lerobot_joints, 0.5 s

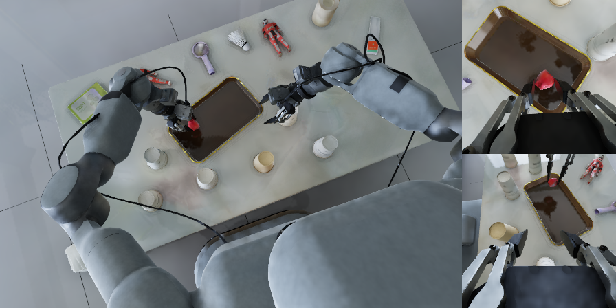R joints -37 40 -16 91 9 -19 -59, 409 -121 149, 5 57 -82, 100 -9 0, 66. L joints 9 -64 48 -51 1 -15 69, 475 107 58, -20 -37 -91, -87 50 -1, 39. Camera 121 85 1156, 19 -6 -98, -32 -95 0
{"right_j1.pos": -36.8, "right_j2.pos": 40.2, "right_j3.pos": -16.1, "right_j4.pos": 90.9, "right_j5.pos": 8.5, "right_j6.pos": -19.5, "right_j7.pos": -59.0, "right_grip.pos": 66, "left_j1.pos": 8.9, "left_j2.pos": -64.1, "left_j3.pos": 47.7, "left_j4.pos": -50.9, "left_j5.pos": 0.7, "left_j6.pos": -14.5, "left_j7.pos": 68.7, "left_grip.pos": 39}

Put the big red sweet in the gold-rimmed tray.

{"right_j1.pos": -36.8, "right_j2.pos": 40.2, "right_j3.pos": -16.1, "right_j4.pos": 90.9, "right_j5.pos": 8.5, "right_j6.pos": -19.5, "right_j7.pos": -59.0, "right_grip.pos": 66, "left_j1.pos": 11.0, "left_j2.pos": -70.2, "left_j3.pos": 49.2, "left_j4.pos": -43.0, "left_j5.pos": 2.6, "left_j6.pos": -16.6, "left_j7.pos": 65.3, "left_grip.pos": 52}
